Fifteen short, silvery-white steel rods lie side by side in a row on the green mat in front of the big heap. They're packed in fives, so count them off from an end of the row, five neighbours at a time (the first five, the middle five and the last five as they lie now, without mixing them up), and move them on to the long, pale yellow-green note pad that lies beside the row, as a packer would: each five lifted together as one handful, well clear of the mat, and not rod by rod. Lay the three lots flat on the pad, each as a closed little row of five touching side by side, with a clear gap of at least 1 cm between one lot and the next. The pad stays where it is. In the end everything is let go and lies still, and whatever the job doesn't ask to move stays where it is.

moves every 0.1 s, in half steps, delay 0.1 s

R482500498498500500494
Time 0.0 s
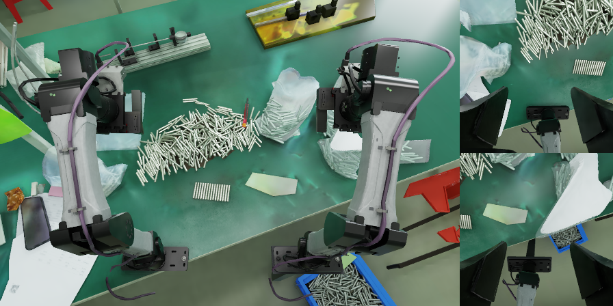C563 R565653346499588547600502500086 L428653346501588548600499499087

R466500496498500500494
R438512491496502501487
R419524484495504503487
R402538480493508502487
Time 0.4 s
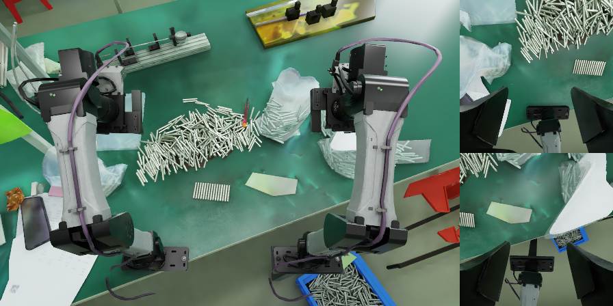C563 R556656345497590543600502503072 L428653346501588548600499499087

R394540480498512501487
R389542483502516500487
R390546487504518501487
R393548490504520501487
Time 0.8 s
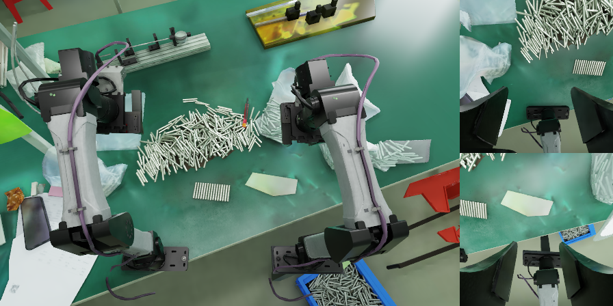C563 R535667340497593536600501505051 L428653346501588548600499499087

R394550494503522503487
R394554496503522503487
R391564498499520504487
R389574499498518501487
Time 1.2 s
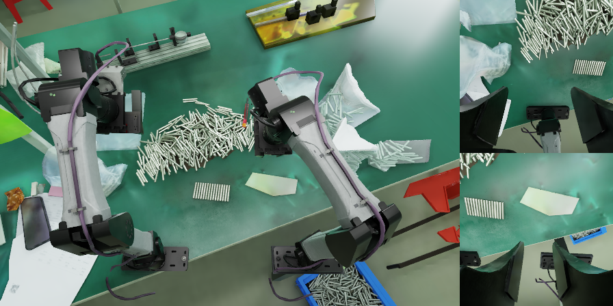C563 R517676337497594535600502502032 L428653346501588548600499499087

R389576497498518501487
R389578497500518502487
R392578496499518504487
R394584496497516503489
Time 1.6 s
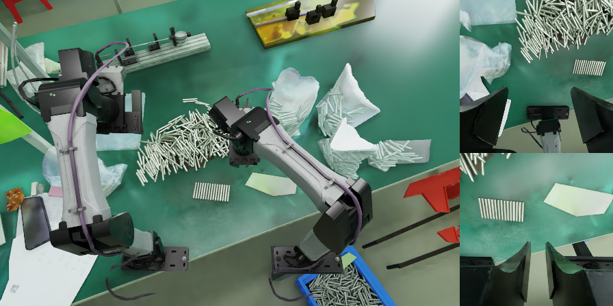C563 R501687335498595531600502500016 L428653346501588548600499499087

R396588495497514503491
R399594493497514503493
R403598492497512503495
R415596493498512501500
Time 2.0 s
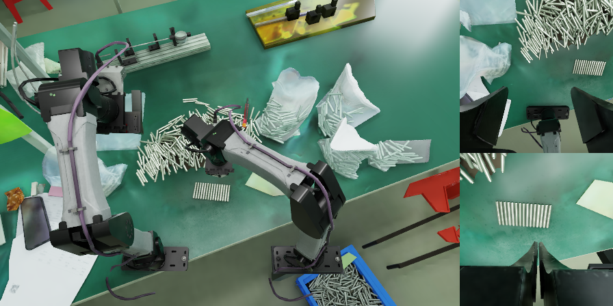C563 R485702333499596528600503496000 L428653346501588548600499499087

R427594494498510501500
R446584495500508502500
R460574496501506502500
R476560496
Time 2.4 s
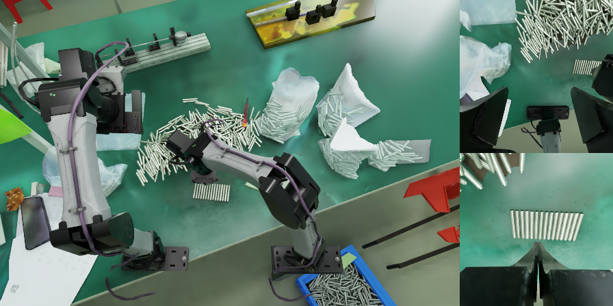C563 R476717333499596526600503493000 L428653346501588548600499499087

R484550498
R492532498
R495520495
R500514494
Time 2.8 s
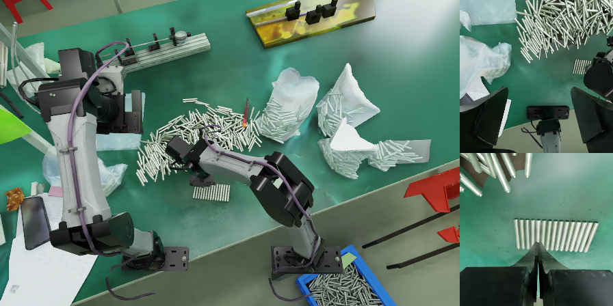C563 R474720333497596528600505493000 L428653346501588548600499499087

R502514492
R502514490497502495500
R505514489498502493500
R505512489498502493500
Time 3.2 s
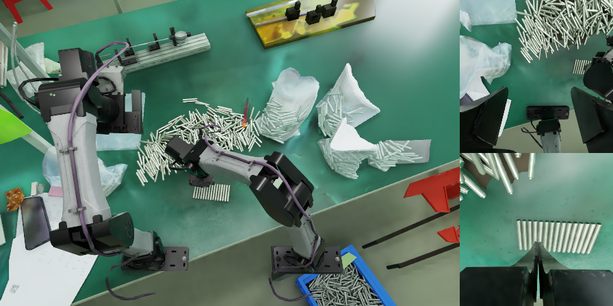C563 R474721333497596527600505492000 L428653346501588548600499499087

R506508493
R507502498
R506500501
R506500501
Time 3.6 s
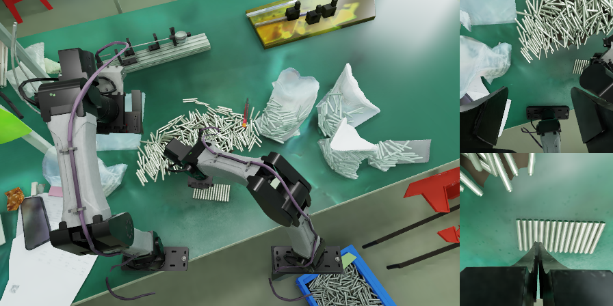C563 R473722332498596527600504492000 L428653346501588548600499499087

R506500500
R504500499
R504500499
R504500499
hold
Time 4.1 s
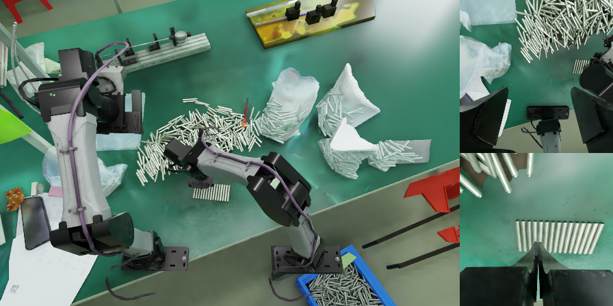C563 R474722333499596527600504492000 L428653346501588548600499499087

hold
hold
hold
hold
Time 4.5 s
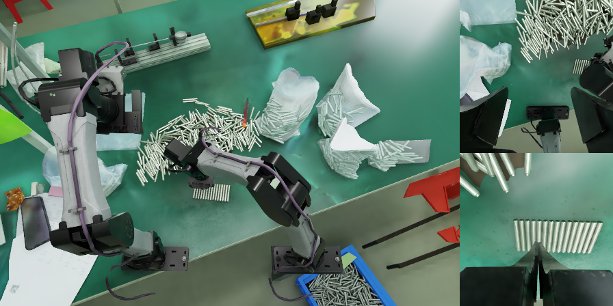C563 R474722332499596527600503492000 L428653346501588548600499499087

hold
R503506497
R508514494499500498500
R508512494
R505510495
R503508497
R503506497
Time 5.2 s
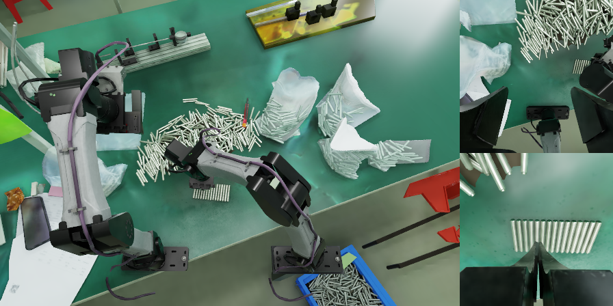C563 R475723332500596526600502492000 L428653346501588548600499499087

R503508497
R503506497
R500506498
hold
R496500501
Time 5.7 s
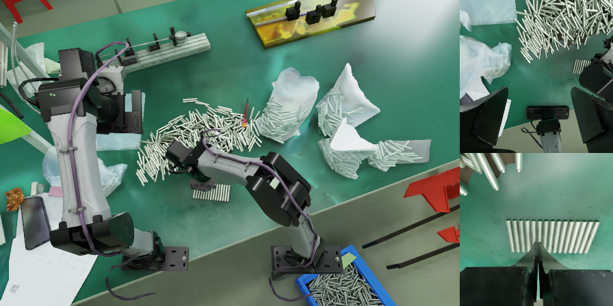C563 R476724331501597526600501492000 L428653346501588548600499499087

R496500501
R495498503
R493498502
R495496503
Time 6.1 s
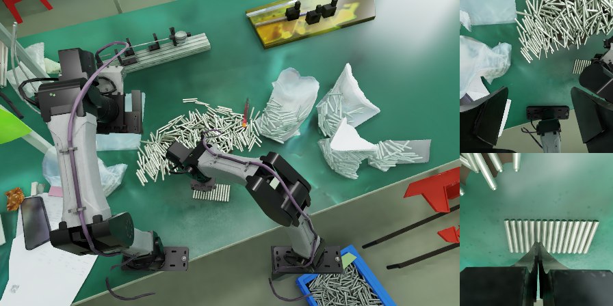C563 R476724331502597526600501491000 L428653346501588548600499499087

R496498501
R496498501
R498498501
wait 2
R495498503
R491500504
R493504504
R493506504
R493508502498500500500
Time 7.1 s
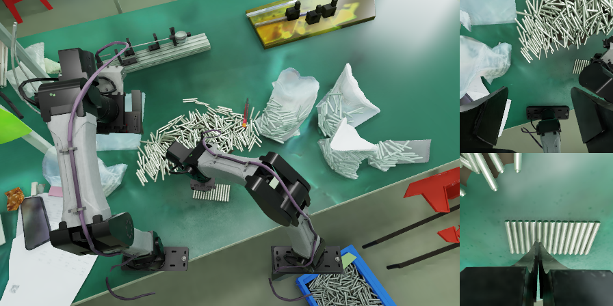C563 R476724331502597526600501491000 L428653346501588548600499499087

R495510503
R500524498495500495500
R505534495494500492500
R505530497494500492500
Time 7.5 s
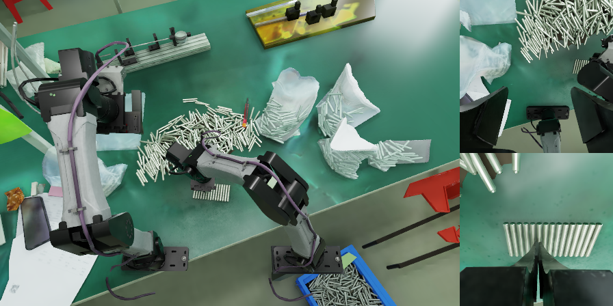C563 R476726331502597525600500491000 L428653346501588548600499499087

R505530497494500492500
R505530497494500492527
R505530497496500493527
R507530496496500493520
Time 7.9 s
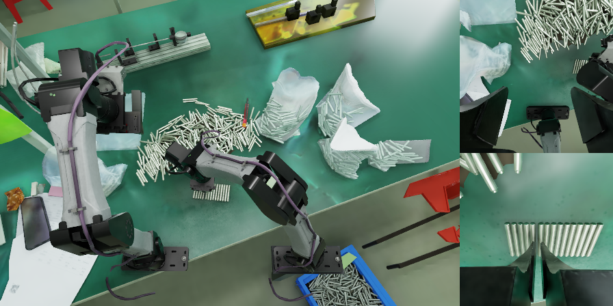C563 R475726331502597525600500491025 L428653346501588548600499499087

R511530497494500492500
R512530495494500492500
R512528495494500492500
R514528495494500492500
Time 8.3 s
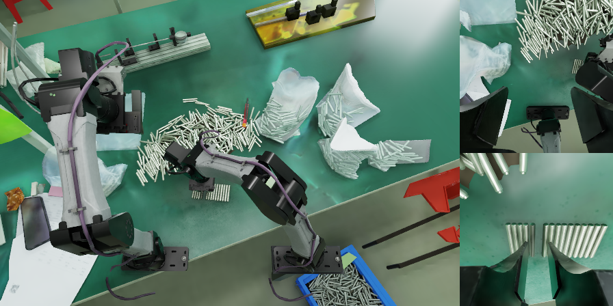C563 R474726331501597525600501492026 L428653346501588548600499499087

R506504500499500498500
R499480506503500505500
R497472505504500507500
R494462507506500510500
R496462507506500510500
R496460507506500510500
R480466507503500505524
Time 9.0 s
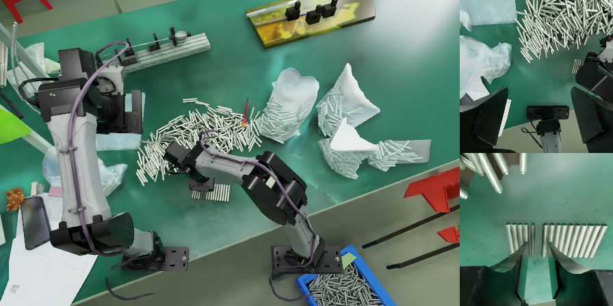C563 R474726331501597525600501492030 L428653346501588548600499499087

R464470505501500502524
R461480507501500502515
R471500499
R494504492
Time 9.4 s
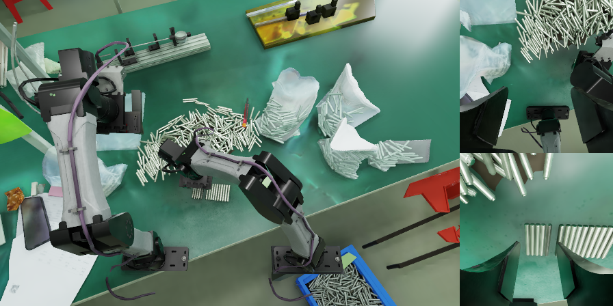C563 R468725333499596527600503492050 L428653346501588548600499499087

R499496498
R498484500
R498482501
R498482501
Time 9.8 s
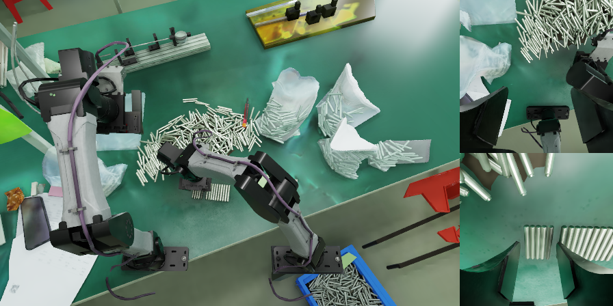C563 R468726332500597526600502492050 L428653346501588548600499499087

R498482501
R498484500
R500486500
R502490499
R500492498
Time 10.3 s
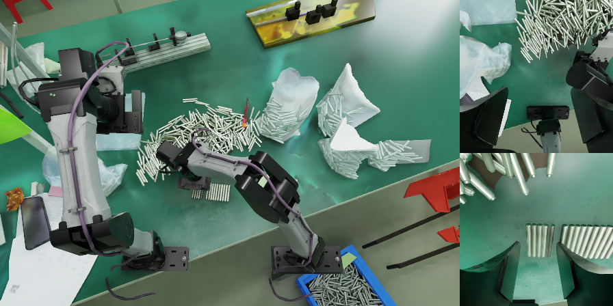C563 R468725332500597526600502491050 L428653346501588548600499499087

R500494500
R498494500
R498494501
R498494501
R498494501
R498494501
R498496501
R498496501
R498496501
R498496501
R493496502
R490496506
R491500504
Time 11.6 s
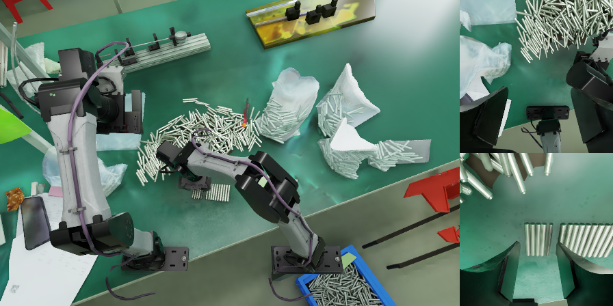C563 R468724333500597526600502491050 L428653346501588548600499499087

R496506501
R503516497497500495500
R505522497498500493500
R507534496494500490500
R512546493493500488500
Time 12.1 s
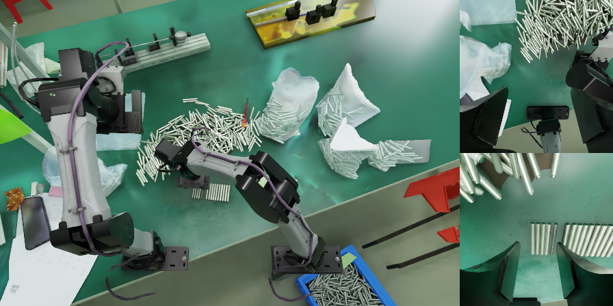C563 R467723333499596527600503492050 L428653346501588548600499499087

R512546493493500488500
R514546493493500488500
R512538493494500490500
R512534493494500490500
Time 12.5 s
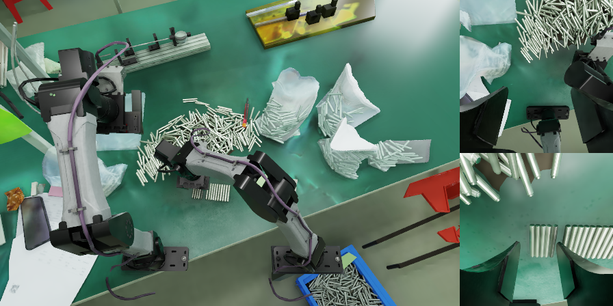C563 R467725333500597526600502492050 L428653346501588548600499499087

R512534493494500490500
R512534493494500490500
R510530494496500493500
R507520496497500495500
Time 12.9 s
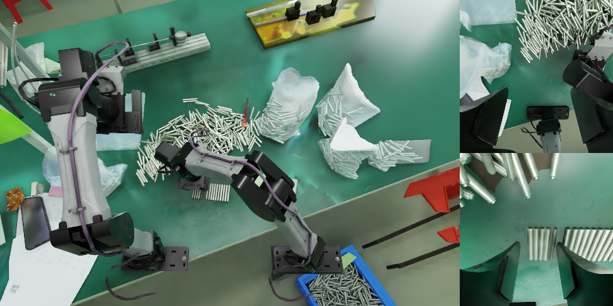C563 R468727333502597525600500492050 L428653346501588548600499499087

R505512497
R505512497
R507512498
R505512497
R505512497
R505512497
R505512497
R505512497
R505512497
R505512497
R505512497499500498494
R505512497499500498494
R507512498497500497487
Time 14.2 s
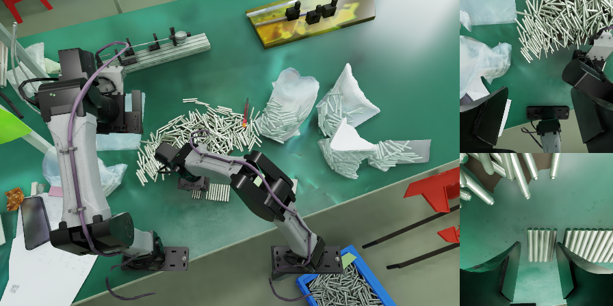C563 R467727333502597525600500491045 L428653346501588548600499499087

R507512496497500495487
R507512496497500495487
R509512496497500497487
R507512496497500497494
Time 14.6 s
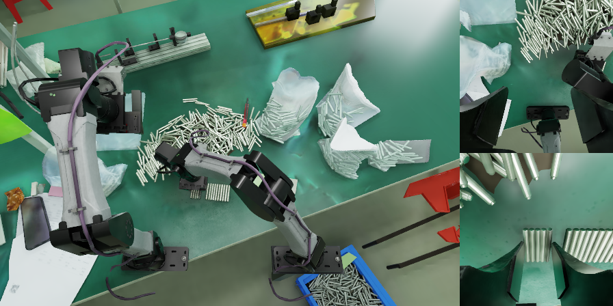C563 R467727333502597525600500491036 L428653346501588548600499499087

R509512496497500497494
R502490499500500502494
R500470502504500507504
R495448505507500512500
R490426508510500517500
R487406509513500522500
R485386511516500527500
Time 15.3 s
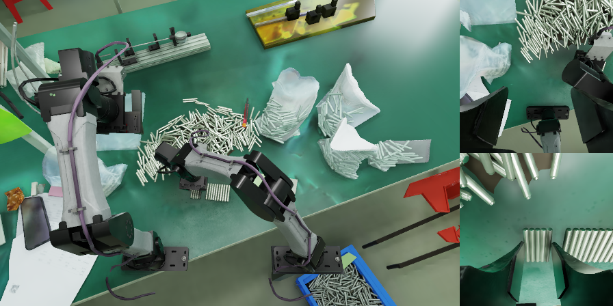C563 R467727333502597525600500491036 L428653346501588548600499499087

R515380516515500524500
R545386519512502519500
R589408524507504512500
R618428531506506508500
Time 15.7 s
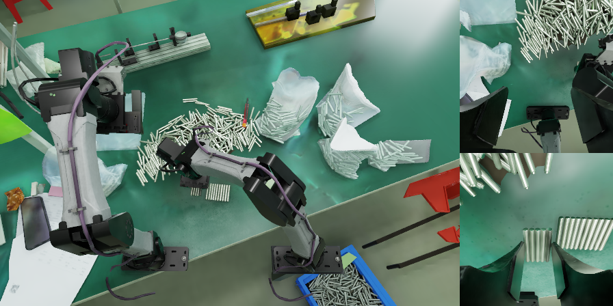C563 R472718333498596528599505491036 L428653346501588548600499499087

R631446535505506505500
R626452533506502508500
R615460533508500510500
R609466535509498513500
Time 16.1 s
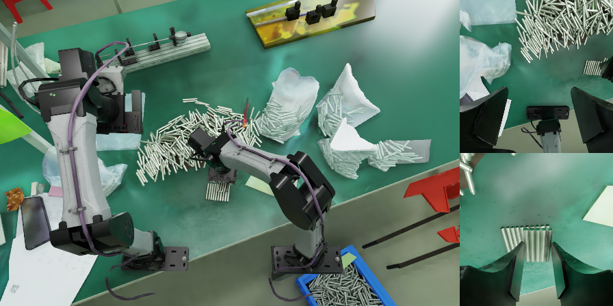C563 R498718336507597524599496484036 L428653346501588548600499499087

R594476538511496515500
R581482539513496516500
R557490537515494516500
R540496537517492516500
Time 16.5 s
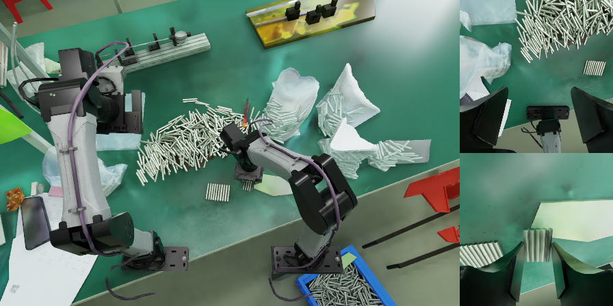C563 R516722337511597520598493480036 L428653346501588548600499499087

R514494534518492519500
R498490534520492519500
R483478535522494520500
R481472534520496519500
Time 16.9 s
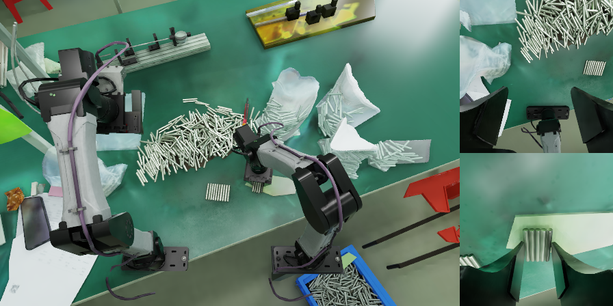C563 R521726337510597520598493483036 L428653346501588548600499499087

R481472534518496519500
R481472534518498519500
R481472534518498517500
R481472534518498517500
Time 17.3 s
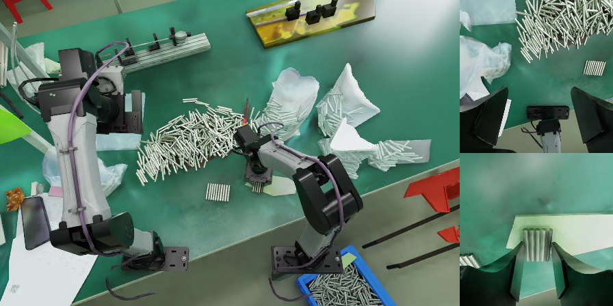C563 R520726338508598520598495483036 L428653346501588548600499499087

R481472534518498517500
R483474527515500514500
R491480512508500508500
R498492500
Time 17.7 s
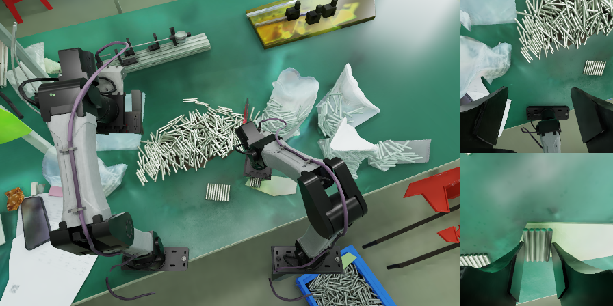C563 R518723343501596529599504483036 L428653346501588547600499499087

R501500494
R504502493
R504502493
R504502493
R503502495
R503502495
R503500495
R503500497
hold
R505506497499500498500
R510510494497500497500
R510516492495500495500
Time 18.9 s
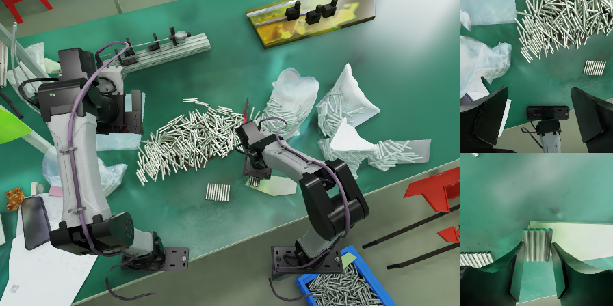C563 R518723342501596528599503483036 L428653346501588547600499499087

R510520492493500494500
R508526494491500494500
R511534490487500493500
R511534490487500493500
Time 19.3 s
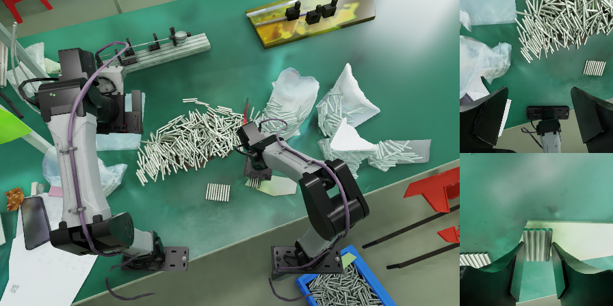C563 R519724341502596527599502483036 L428653346501588547600499499087

R508528492491498494500
R505518495493498494500
R505516495495498495500
R505516497495498497500
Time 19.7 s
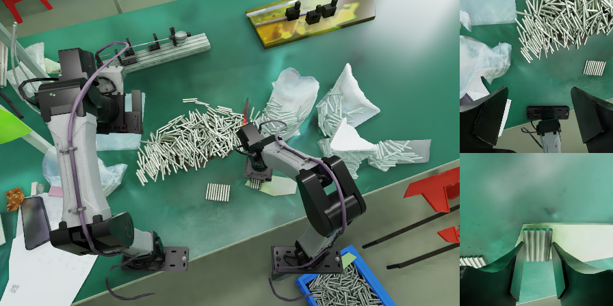C563 R519726341503597525599501483036 L428653346501588547600499499087

R505516497495498497500
R503514497495500497500
R503512497
R503512497
R503510497
R503510497
R503510497
R503510497
R503510497
R503510497
R503510497
R503510497
R503510497497500497514
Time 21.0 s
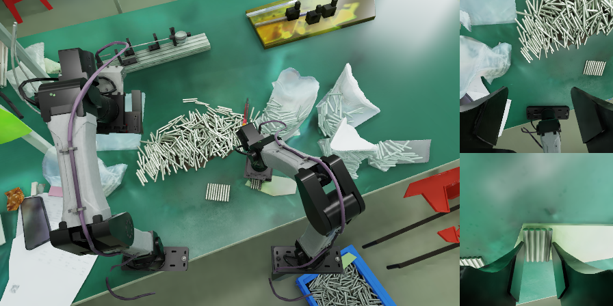C563 R519726341504597524599500484036 L428653346501588547600499499087

R503510497497500497511
R505510497497500497508
R512512495496500493500
R512512495498500493500
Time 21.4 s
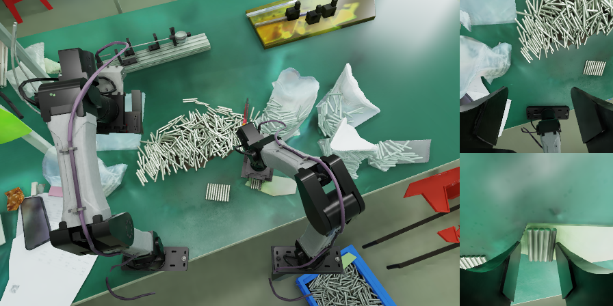C563 R518726341501597524599502484047 L428653346501588547600499499087

R512510495498500493500
R507486504505500497500
R503462511514500501500
R500440516521500505500
R497420522528502511500
R495410521532502514500
R496412517530502514500
R479430501519500507500
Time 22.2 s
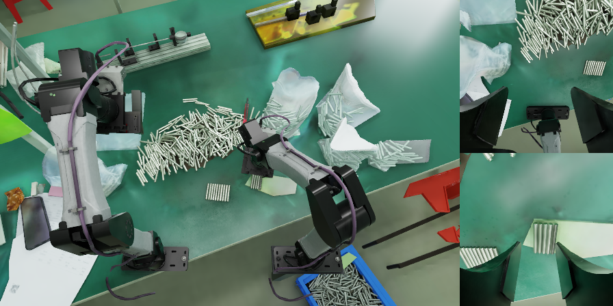C563 R517716344496593536598510485047 L428653346501588547600499499087

R460444488508498502500
R426462473499498498494
R395468468497496497494
R384490463495500497487
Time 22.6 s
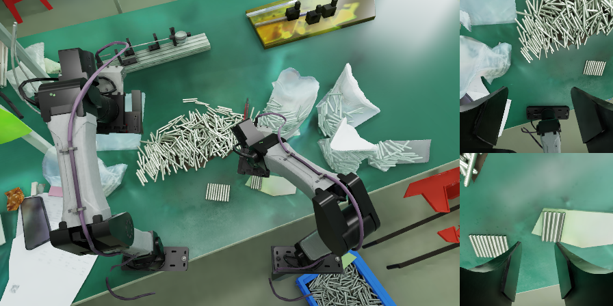C563 R508712340495594535599509490042 L428653346501588547600499499087

R389506458491502496487
R404514462491506496487
R413518470495506497487
R433520479496508499487
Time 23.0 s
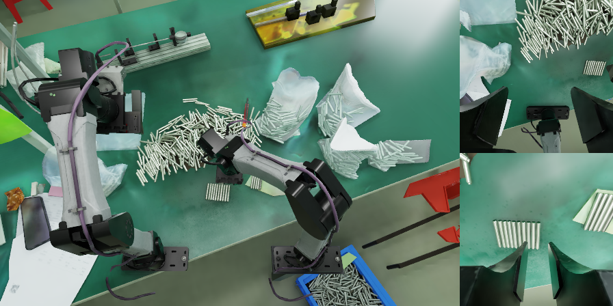C563 R492718333499596527600503494023 L428653346501588547600499499087

R446522485500506500487
R463516493501506502490
R469510501505506505492
R471496507509506506494
